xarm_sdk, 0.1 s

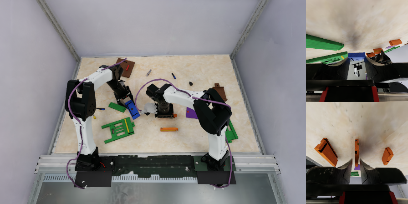R 258 -95 33, -1 -4 -100, 100 1 -1, 24. L 325 142 51, -20 -38 -90, 45 -86 26, 46. Camera -108 -19 862, 48 3 -88, 0 -100 -3
right.set_servo_cartesian([258.1, -95.1, 32.6, -179.5, 2.4, 90.5])
right.set_gripper_position(230)
left.set_servo_cartesian([324.7, 141.5, 50.8, 164.2, 19.8, 22.2])
left.set_gripper_position(446)

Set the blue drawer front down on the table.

right.set_servo_cartesian([261.4, -89.3, 66.5, -180.6, 0.6, 90.4])
right.set_gripper_position(233)
left.set_servo_cartesian([324.8, 141.6, 50.7, 164.2, 19.8, 22.2])
left.set_gripper_position(331)
